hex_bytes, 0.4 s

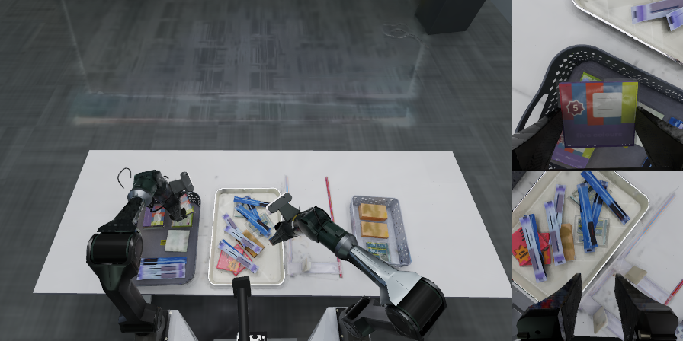R 81 860 340, -23 92 32, 79 -2 61, 38. L -281 928 443, 14 99 9, 47 1 -89, 78. Camera 1031, -1 84 54, 100 1 0

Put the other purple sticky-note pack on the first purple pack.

87D62B9E886073A6AD9CB5D86E97B87C27BDA2143C
